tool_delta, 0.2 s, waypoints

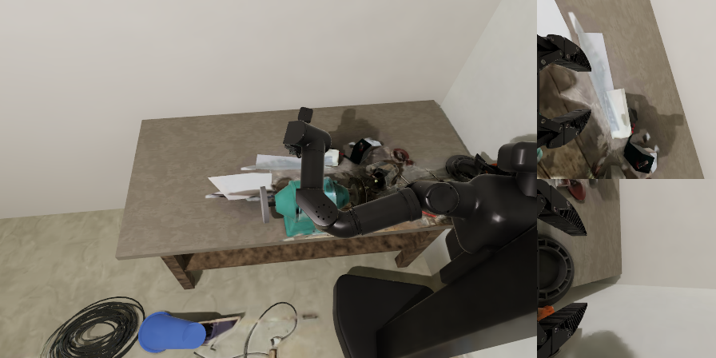R 963 1040 889, -4 26 97, 100 0 4, 105. L 136 990 870, 15 84 52, 95 2 -30, 66. Camera 1206, 0 81 59, 100 0 0

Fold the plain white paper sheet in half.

L486482510500498499487
